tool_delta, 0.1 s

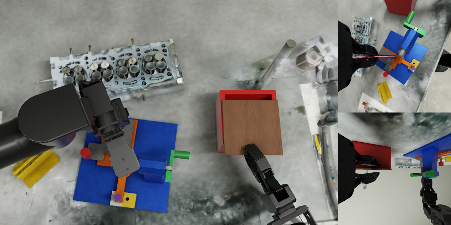R 206 886 194, -44 1 90, 0 -100 1, 23. L -137 841 246, -6 99 14, -92 0 -40, 5. Camera 993, 0 95 32, 100 0 0

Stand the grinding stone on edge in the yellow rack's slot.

R507501487500500500501 L500500500500500500495
